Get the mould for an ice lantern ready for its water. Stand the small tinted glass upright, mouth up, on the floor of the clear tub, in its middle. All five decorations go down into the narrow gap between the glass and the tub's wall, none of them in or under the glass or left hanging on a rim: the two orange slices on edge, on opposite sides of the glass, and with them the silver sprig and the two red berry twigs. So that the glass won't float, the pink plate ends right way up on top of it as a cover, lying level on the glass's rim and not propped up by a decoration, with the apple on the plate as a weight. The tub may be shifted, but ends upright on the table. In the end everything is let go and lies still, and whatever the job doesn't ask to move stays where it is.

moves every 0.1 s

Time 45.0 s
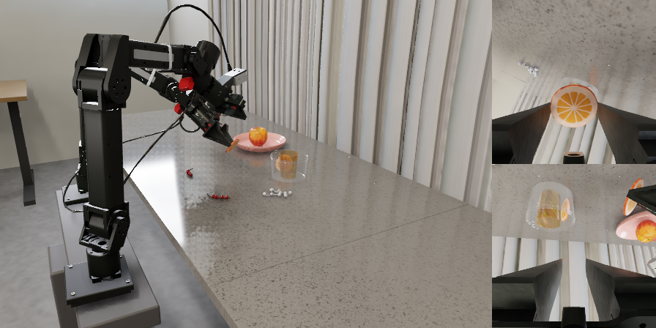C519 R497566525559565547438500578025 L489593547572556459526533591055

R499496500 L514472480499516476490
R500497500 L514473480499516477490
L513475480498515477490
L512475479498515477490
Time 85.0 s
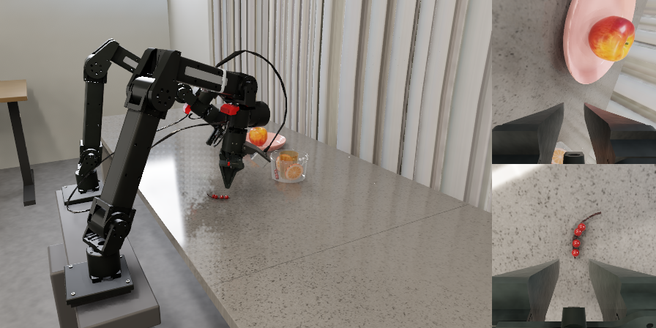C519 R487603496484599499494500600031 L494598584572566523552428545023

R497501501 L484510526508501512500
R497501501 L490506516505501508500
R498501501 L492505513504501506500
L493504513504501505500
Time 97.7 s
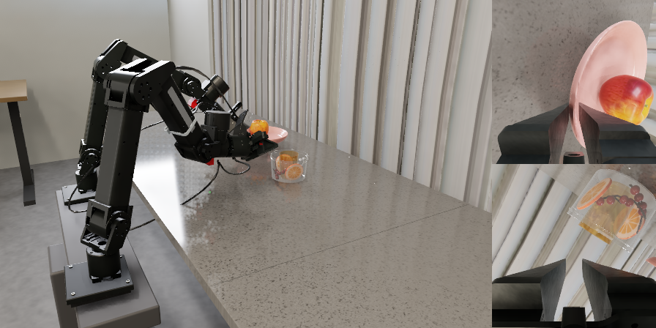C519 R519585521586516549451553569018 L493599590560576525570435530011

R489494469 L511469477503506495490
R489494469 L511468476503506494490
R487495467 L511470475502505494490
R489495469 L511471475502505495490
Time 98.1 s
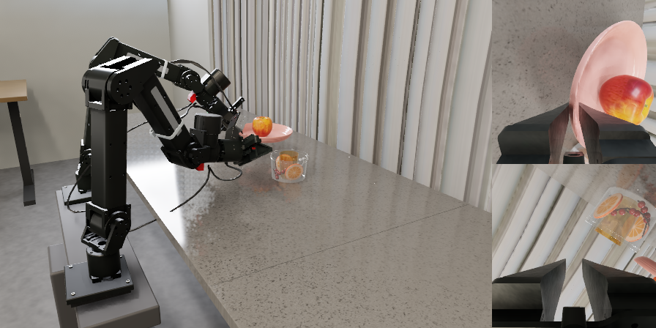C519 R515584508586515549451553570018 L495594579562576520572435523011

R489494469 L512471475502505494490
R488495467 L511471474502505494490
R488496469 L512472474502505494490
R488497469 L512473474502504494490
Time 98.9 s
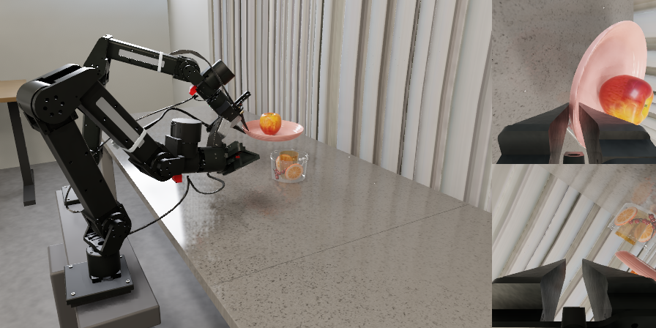C519 R505580482586513549452552571018 L500585557565575510574434512011

R487499469 L513478472501505494490
R487500470 L514482472501505495490
R488500470 L515484474500504495490
R488501473 L515485475500503495490
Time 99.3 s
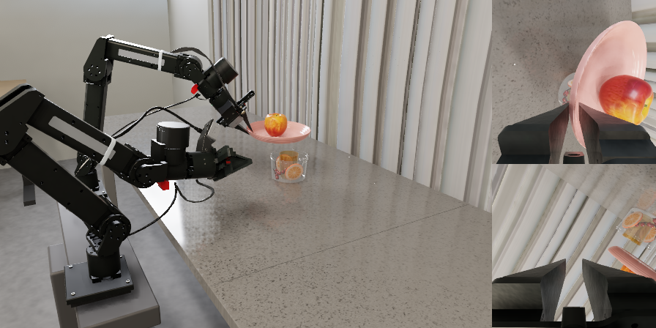C519 R501578470587513548453552571018 L503582545565575505575434506011

R491502482498499502500 L512486484500502494490
R495503493498499502500 L512488487501501494490
R498503499 L513489489501501494490
L513488488500502494490
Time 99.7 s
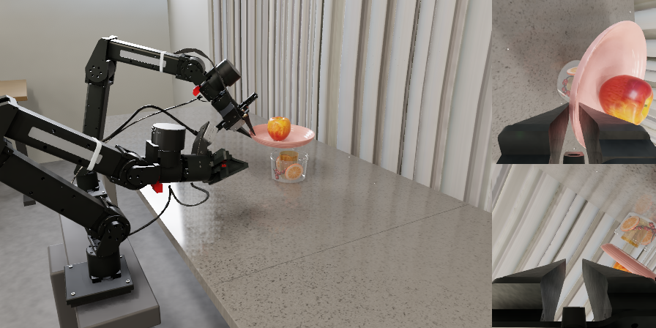C519 R499579467586515549451552570018 L504583540565576503576435503011

L513486490500501494490
L512486492500501493490
L511488492500501494490
L511488494500500494490
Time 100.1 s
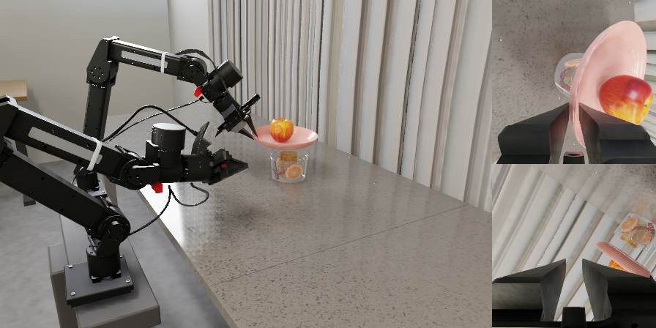C519 R499579467586515549451552570018 L506584536565576501576435501011

L511488494500500494490
L510487493500500494490
L510486496500500494490
L509486499500500494490
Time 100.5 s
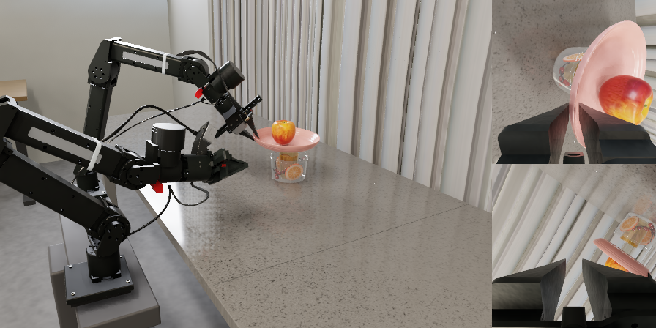C519 R499579467586515549451552570018 L507584534565576500576435500011

L508486501500499494490
L507486501500499494490
L507486501500499494490
L507486501500499494490
L506488501500499495490
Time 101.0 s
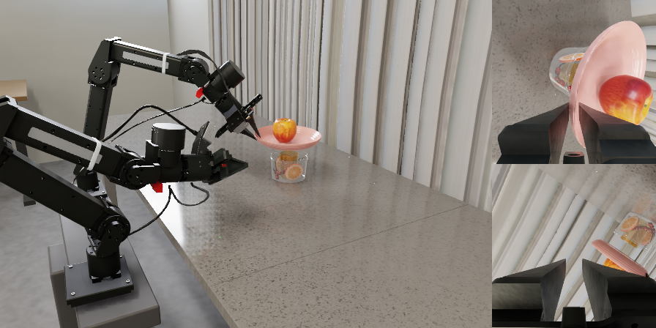C519 R499579467586515549451552570018 L508583534567574501574433500011

L504491501500499496490
L502494501
L501497501
hold
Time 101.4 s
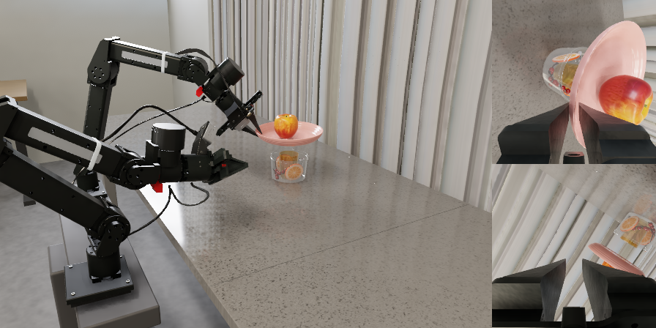C519 R499579467586515549451552570018 L509581534569572501572431501011

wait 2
L500509500
L501517500499500501490
L501516500
L501514500
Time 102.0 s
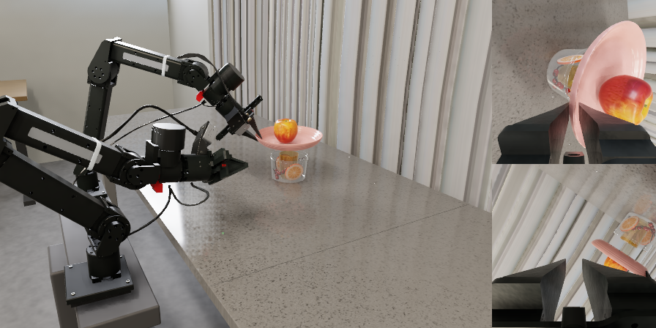C519 R499579467586515549451552570018 L509584535569572501572431501011

L501515499
L501515499498501501490
L501512498
L501512498
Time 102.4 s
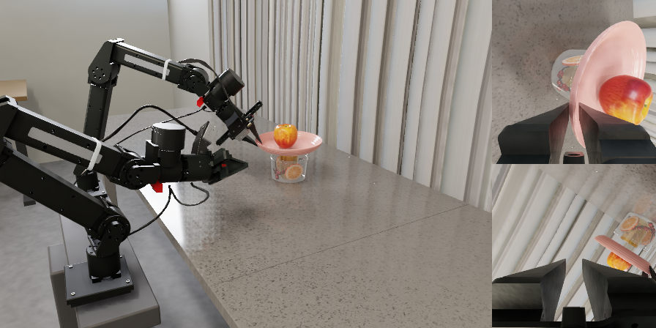C519 R499579467586515549451552570017 L509588535569572500572431502011

L501512499
L501512498
L501511498
L500508498
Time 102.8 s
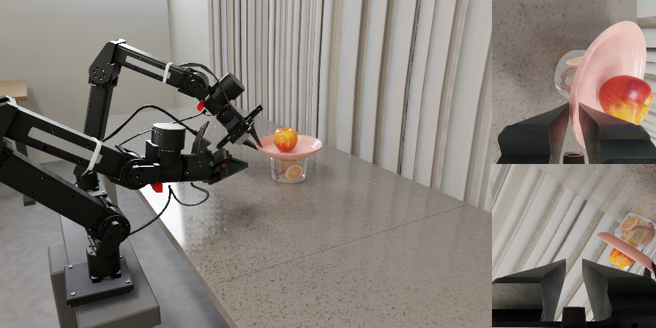C519 R499579467586515549451552570017 L509591535569572500572431502011

L500505498
L500504499
L500504499
L500504498
L500503499
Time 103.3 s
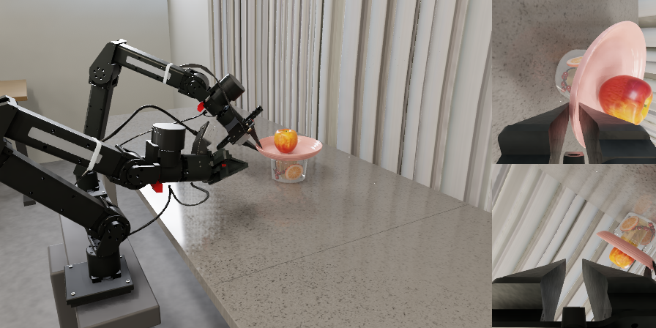C519 R499579467586515549451552570017 L509592534569572500572431502011

L500503499
hold
hold
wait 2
L500500500500500501528
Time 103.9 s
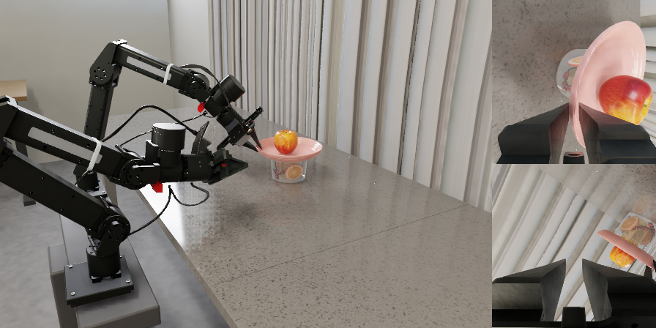C519 R499579467586515549451552570017 L509592534569573499573431502014

L500500500500500501528
L499501500500500501521
L498503500
L498503500
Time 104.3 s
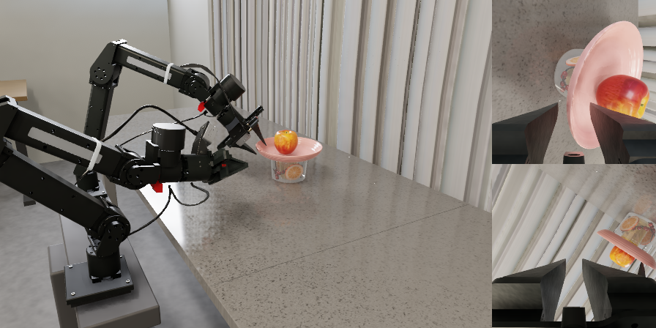C519 R499579467586515549451553570017 L509592534569573499573431502037

L498502500
hold
hold
hold
L493492500
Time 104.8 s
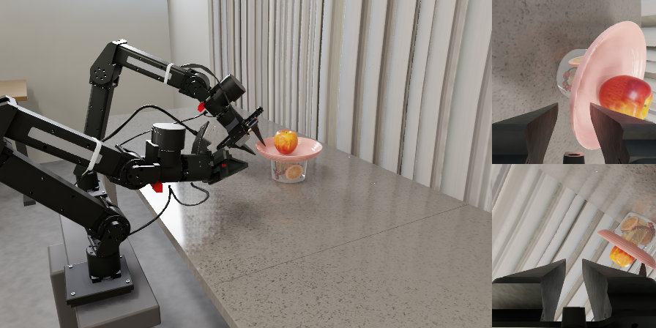C519 R499579467586515549451553570017 L509592534568573499573432502037

L486485500
L482480500
L482479500
L479477500
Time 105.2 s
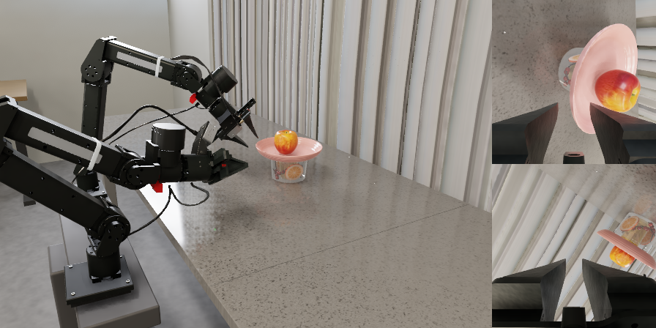C519 R499579467586515549451553570017 L503585535568573499573432502037

L477472500
L476469500
L476469500
L485480499
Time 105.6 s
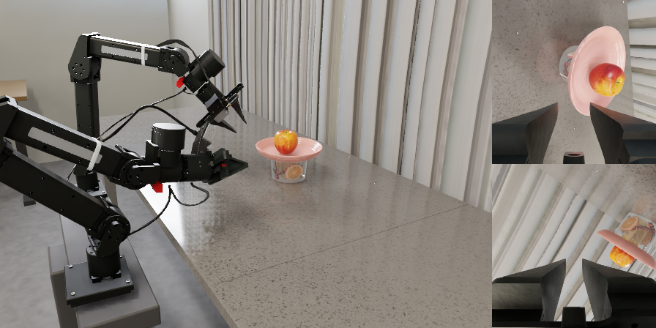C519 R499579467586515549451553570017 L495574535568573499573432502037

L493491499
L498499500
hold
hold
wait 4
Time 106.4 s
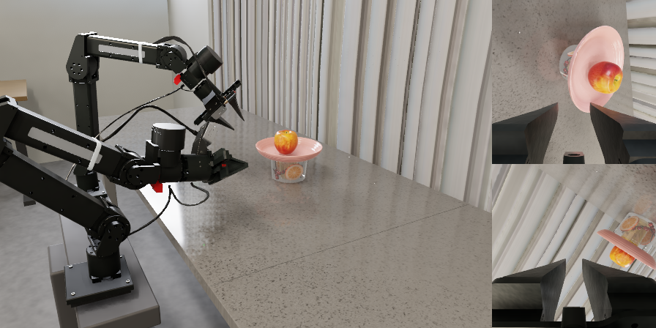C519 R499579467586515549451553570017 L494573534568573499573432502037

hold
hold
hold
hold
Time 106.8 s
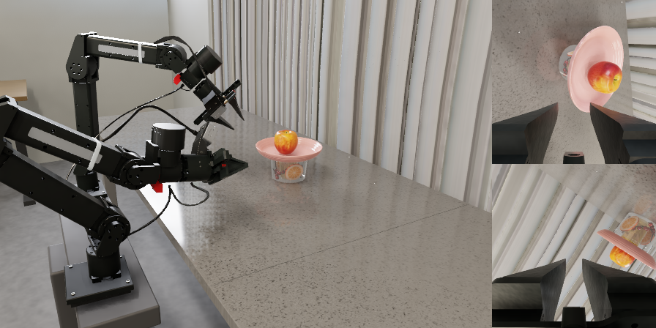C519 R499579467586515549451553570017 L494573534568573499573432502037

hold
hold
hold
hold
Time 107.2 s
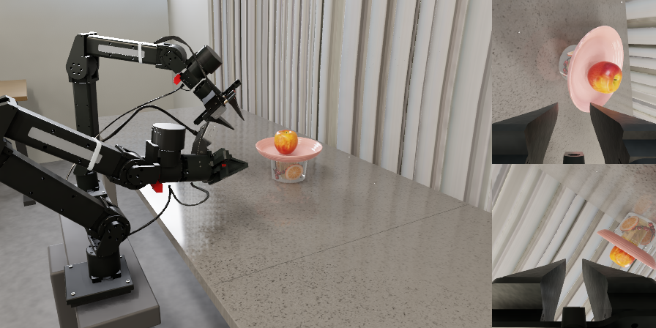C519 R499579467586515549451553570017 L494573534568573499573432502037

hold
hold
hold
hold
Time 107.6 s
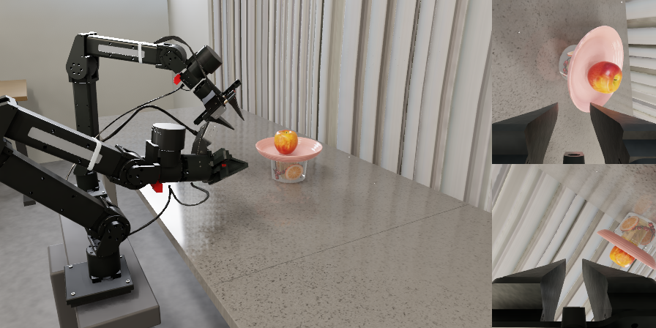C519 R499579467586515549451553570017 L494573534568573499573432502037

done
